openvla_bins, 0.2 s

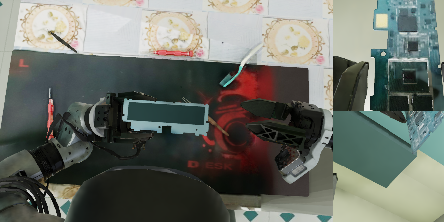R 125 5 488, -98 -21 3, -11 38 -92, 73. L -26 8 480, 74 -4 -68, 5 -99 12, 45. Camera 750, 0 -17 -99

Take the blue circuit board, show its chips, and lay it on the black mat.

126 128 125 130 131 121 226 129 127 128 139 125 133 124
